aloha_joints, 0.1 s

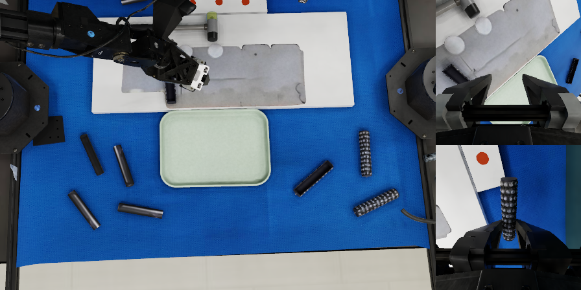R joints -41 9 24 1 47 -28, 253 -172 70, 11 12 -99, 97 -23 7, 19. L joints 5 1 34 -3 22 -51, 34 47 102, 4 -54 -84, -52 -73 44, 50. Camera -268 10 925, 19 -1 -98, -4 -100 0
[0.088, 0.022, 0.600, -0.053, 0.378, -0.898, 0.79, -0.708, 0.157, 0.420, 0.012, 0.828, -0.486, 0.30]

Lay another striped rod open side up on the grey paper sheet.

[0.075, -0.002, 0.650, -0.062, 0.254, -0.809, 0.80, -0.648, 0.096, 0.468, 0.015, 0.707, -0.454, 0.09]
